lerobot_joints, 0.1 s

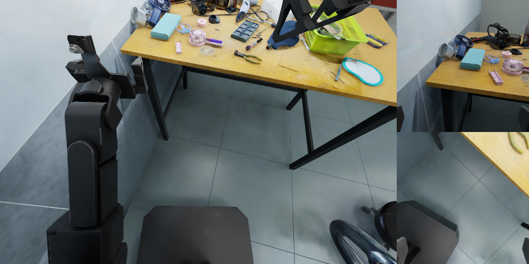R joints -82 47 67 -116 -79 -37 89, 551 -170 241, 34 21 -92, 50 -86 0, 99. L joints 2 -3 0 125 2 2 -39, 550 212 154, 100 0 -4, 0 -100 0, 99. Torso joints 60. Base. Camera 217 29 409, 49 -3 -87, 1 -100 4
{"right_j1.pos": -81.8, "right_j2.pos": 46.5, "right_j3.pos": 67.0, "right_j4.pos": -116.4, "right_j5.pos": -79.0, "right_j6.pos": -36.8, "right_j7.pos": 88.5, "right_grip.pos": 99, "left_j1.pos": 2.4, "left_j2.pos": -3.2, "left_j3.pos": -0.1, "left_j4.pos": 124.6, "left_j5.pos": 2.5, "left_j6.pos": 2.0, "left_j7.pos": -39.4, "left_grip.pos": 99, "t1.pos": 60.0, "forward.pos": 0.0, "left.pos": 0.0, "turn_left.pos": 0.0}

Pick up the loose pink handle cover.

{"right_j1.pos": -81.8, "right_j2.pos": 46.5, "right_j3.pos": 67.0, "right_j4.pos": -116.4, "right_j5.pos": -79.0, "right_j6.pos": -36.8, "right_j7.pos": 88.5, "right_grip.pos": 99, "left_j1.pos": 2.4, "left_j2.pos": -3.2, "left_j3.pos": -0.1, "left_j4.pos": 124.6, "left_j5.pos": 2.5, "left_j6.pos": 1.9, "left_j7.pos": -39.4, "left_grip.pos": 99, "t1.pos": 60.0, "forward.pos": 8.0, "left.pos": -6.2, "turn_left.pos": 0.5}
